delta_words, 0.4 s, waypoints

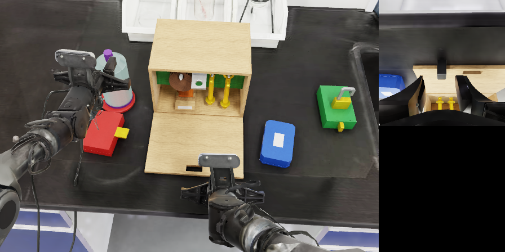R 71 757 353, 4 77 64, -100 0 7, 37. L -204 628 614, 15 21 97, -99 0 15, 36. Camera 816, 0 82 57, 100 0 0

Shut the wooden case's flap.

R right 2 down 37 away 32 tipaway 0 open 1 L right 0 close 1
